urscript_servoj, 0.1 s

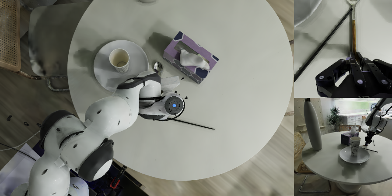R joints 10 38 -16 -117 53 155 83, 601 -62 14, 17 17 -97, 73 -68 1, 12. Camera 380 -119 1321, 13 9 -99, 61 -79 0
servoj([0.1751, 0.6677, -0.2760, -2.0363, 0.9236, 2.6989, 1.4425])
rq_move(219)

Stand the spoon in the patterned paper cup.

servoj([0.1763, 0.6679, -0.2770, -2.0363, 0.9236, 2.6990, 1.4429])
rq_move(254)
